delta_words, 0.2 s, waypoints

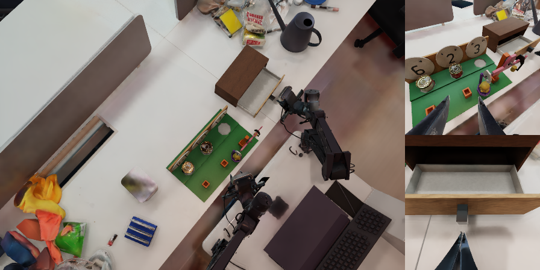R 355 1452 515, -62 64 45, 60 0 80, 0. L 134 1305 159, -29 46 84, 95 0 33, 37. Camera 1498, 0 97 24, 100 0 0

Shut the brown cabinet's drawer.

R right 0 tipaway 0 L right 3 down 3 away 1 cw 1 open 1
